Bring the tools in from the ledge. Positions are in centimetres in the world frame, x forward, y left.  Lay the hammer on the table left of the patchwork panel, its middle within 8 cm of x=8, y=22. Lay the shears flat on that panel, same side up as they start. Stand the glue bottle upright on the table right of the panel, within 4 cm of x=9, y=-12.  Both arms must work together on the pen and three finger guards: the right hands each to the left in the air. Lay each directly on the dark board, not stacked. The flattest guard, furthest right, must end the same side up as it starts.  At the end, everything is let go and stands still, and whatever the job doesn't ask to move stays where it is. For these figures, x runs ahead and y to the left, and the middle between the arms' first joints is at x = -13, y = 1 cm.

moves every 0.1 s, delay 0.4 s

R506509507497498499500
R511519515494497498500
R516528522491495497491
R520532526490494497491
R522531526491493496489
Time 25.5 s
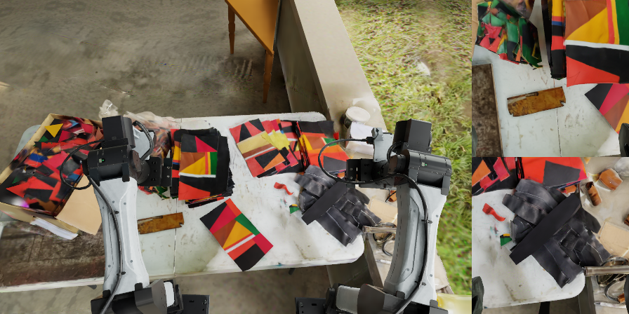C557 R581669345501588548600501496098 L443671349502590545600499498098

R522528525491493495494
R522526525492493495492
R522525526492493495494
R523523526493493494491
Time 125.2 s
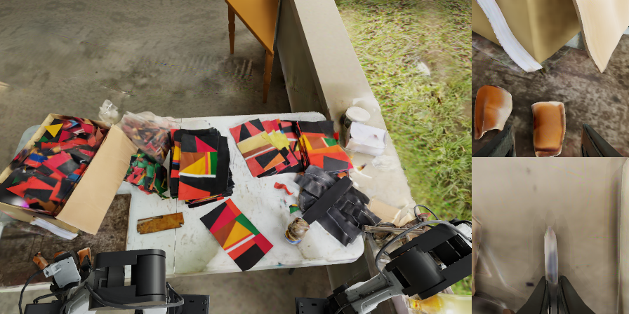C557 R631740308494600502484501401008 L385723310465544583592500539046

R470458519502493497500 L543499514495510493500
R465465521502493497500 L543500513495509493500
R464469521503494497500 L542501512494509493500
R462472519503495498500 L542503512494508493500
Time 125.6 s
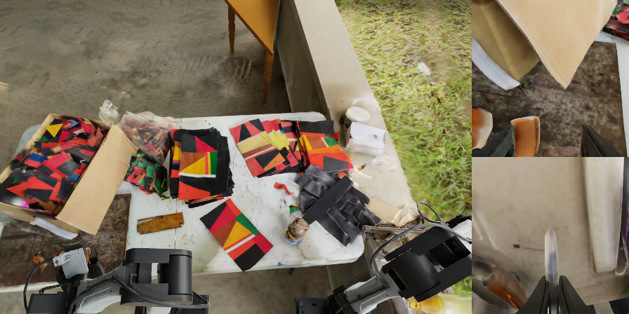C557 R627732307490599498485497401008 L393717314471545585595505531046

R462473518503495498500 L542505512493508493500
R461474519503495499500 L542506511493507493500
R460475519503496499500 L542508510492507491500
R460475519503496499500 L541510509492506490500
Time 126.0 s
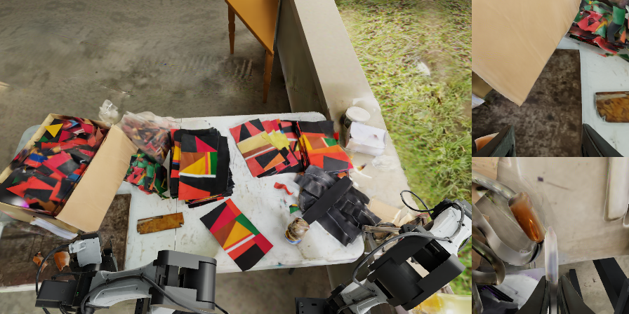C557 R615723313492600497497497400008 L406712320481546587598506518046

R460474518503496499500 L540512509491505490500
R460474518504497499500 L538511508491505491500
R461472519504497499500 L536511508491504491500
R462470521505497499500 L534512507491503491500
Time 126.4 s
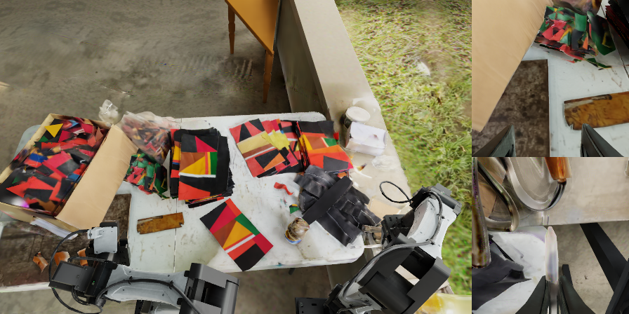C557 R603718318492600496507496400008 L418709326491549587599509505046

R462470523506497499500 L533512507491502492500
R461471522507498500500 L531511507490502493500
R459474521506498500500 L529511507490502494500
R458476521506498501500 L525510508491501496500
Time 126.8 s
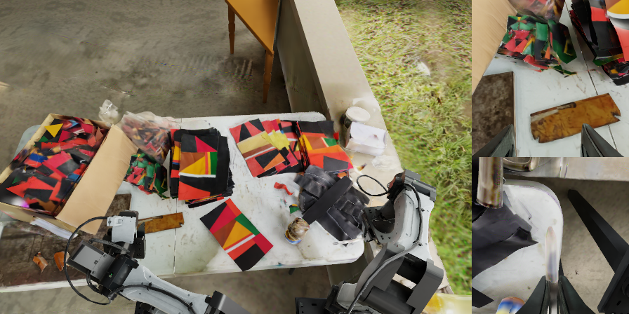C557 R591715321493599492515494401008 L429706331501551586599508494046

R457480522506497501500 L523505509493501498496
R458484522506497502500 L522502510494501500500
R457487523505497502500 L522500510495502500500
R457487524505497502500 L522496511496502501500
